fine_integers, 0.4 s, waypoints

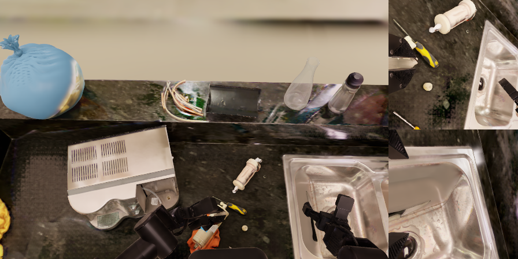R 399 -420 65, 64 -10 -77, -25 -97 -8, 103. L 347 -26 109, 26 -65 -71, -95 -32 -4, 16. Camera 45 44 1298, 49 3 -87, 3 -100 -2
39907,-42018,6495,29141,-4097,10736,10300,34729,-2625,10897,20889,-15225,8895,1618

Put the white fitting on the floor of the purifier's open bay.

44784,-33258,9909,28807,-6013,10871,10292,36056,5530,11176,24424,-10102,11134,0
